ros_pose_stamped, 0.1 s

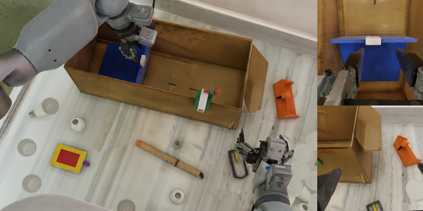R 414 -206 236, 80 13 -58, 14 -99 -2, 101. L 555 189 189, 1 -19 -98, -100 -5 0, 44. Camera 110 -14 1211, 29 9 -95, 30 -95 0
right_pose: {position: {x: 0.4144, y: -0.2065, z: 0.2362}, orientation: {x: -0.887, y: -0.060, z: -0.455, w: 0.042}}
right_gripper: {position: 0.1014}
left_pose: {position: {x: 0.5547, y: 0.1888, z: 0.1894}, orientation: {x: 0.723, y: -0.685, z: 0.067, w: 0.065}}
left_gripper: {position: 0.0438}

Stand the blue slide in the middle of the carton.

left_pose: {position: {x: 0.5589, y: 0.1894, z: 0.1811}, orientation: {x: 0.724, y: -0.684, z: 0.066, w: 0.063}}
left_gripper: {position: 0.0449}
